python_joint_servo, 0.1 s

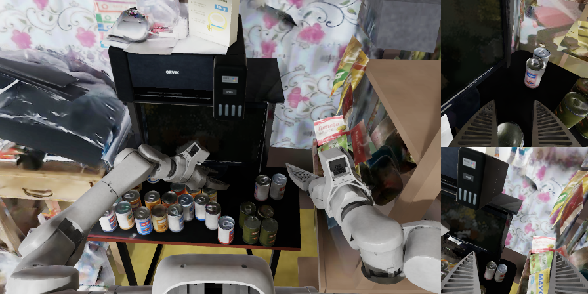R joints -132 -68 81 -168 112 -40 -55, 434 -237 436, 93 5 -36, 16 -94 29, 119. L joints 29 31 45 -84 -27 44 -32, 659 -17 111, 41 -62 -67, -83 -55 0, 61. Camera -180 -1 1040, 73 -1 -68, 0 -100 2
right.servo_j([-2.312, -1.181, 1.410, -2.933, 1.951, -0.697, -0.968])
right.gripper.move(0.119)
left.servo_j([0.510, 0.539, 0.794, -1.471, -0.477, 0.769, -0.554])
left.gripper.move(0.061)

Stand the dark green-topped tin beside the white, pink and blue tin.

left.servo_j([0.545, 0.564, 0.752, -1.498, -0.452, 0.771, -0.587])
